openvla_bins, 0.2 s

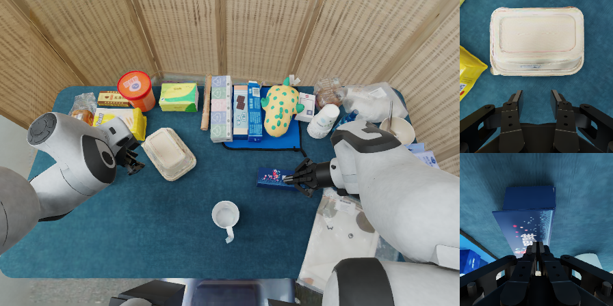R 197 89 811, -69 20 70, -13 91 -39, 1. L -296 23 781, 18 21 96, 62 73 -28, 37. Camera 845, 0 -37 -93

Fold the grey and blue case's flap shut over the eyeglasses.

128 128 128 128 128 128 0 128 128 128 128 128 129 110
